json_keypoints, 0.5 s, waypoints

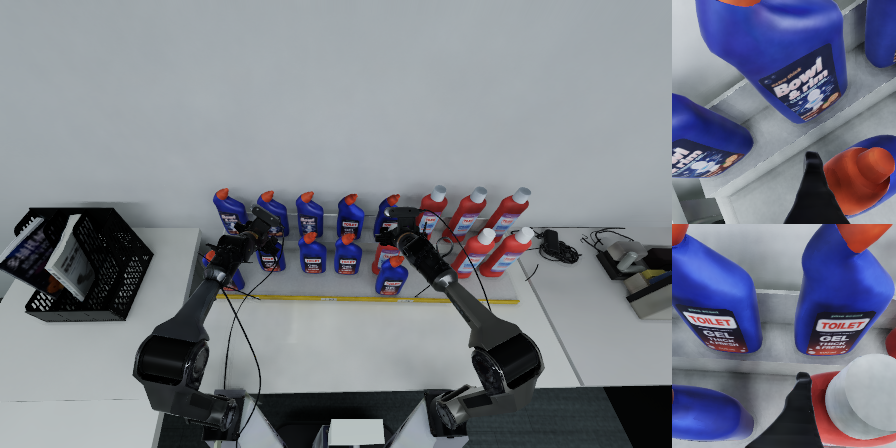R 438 -179 259, 75 1 -67, 2 -100 2, 61. L 447 218 229, 71 -8 -70, -45 -82 -36, 53. Camera -71 30 947, 62 -4 -79, -2 -100 3
{"right": {"points": [348.4, -180.4, 338.9, 436.8, -138.8, 258.3, 438.8, -220.1, 259.5]}, "left": {"points": [361.2, 227.7, 312.5, 430.2, 187.6, 215.7, 462.9, 247.7, 241.9]}}

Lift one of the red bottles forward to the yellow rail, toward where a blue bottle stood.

{"right": {"points": [353.0, -182.2, 336.8, 443.3, -170.7, 258.0, 443.7, -190.7, 258.1]}, "left": {"points": [366.3, 231.8, 310.0, 449.0, 213.9, 224.3, 457.6, 230.4, 231.5]}}
